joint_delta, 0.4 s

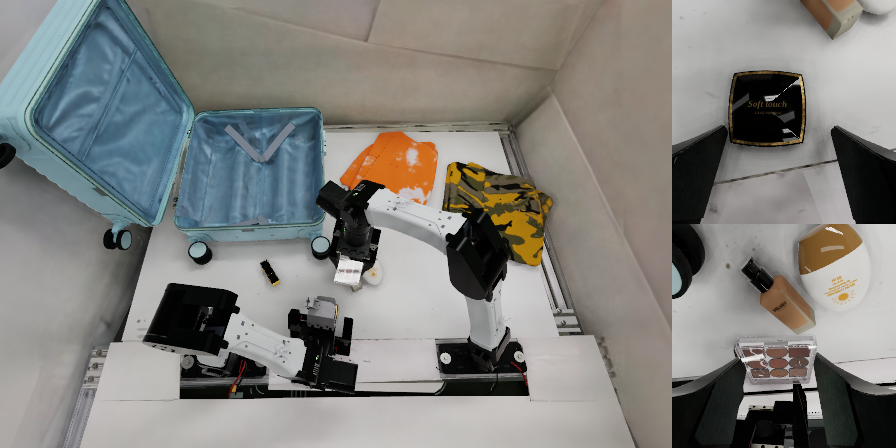R joints 50 114 94 -67 -1 64, 214 3 92, 2 4 -100, -24 -97 -5, 62. L joints -102 91 36 -33 -60 -90, 83 69 28, 84 -18 -51, -19 -98 3, 95. Camera -169 32 941, 51 0 -86, -1 -100 -1

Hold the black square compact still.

R615605591483506577485 L505507483511497511500
